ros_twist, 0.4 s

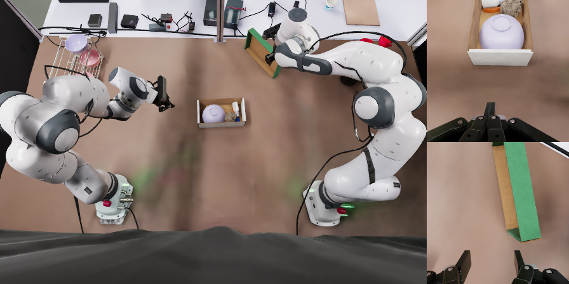R 658 -280 211, 19 0 -98, 49 -87 10, 60. L 423 253 131, 4 -53 -85, -100 -8 0, 0. Camera -147 4 1219, 32 2 -95, 3 -100 -1

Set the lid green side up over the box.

right_twist: {linear: {x: 0.095, y: -0.056, z: -0.013}, angular: {x: 0.03, y: 0.04, z: 0.13}}
right_gripper: {position: 0.067}
left_twist: {linear: {x: 0.000, y: 0.000, z: 0.000}, angular: {x: 0.00, y: 0.00, z: 0.00}}
left_gripper: {position: 0.000}
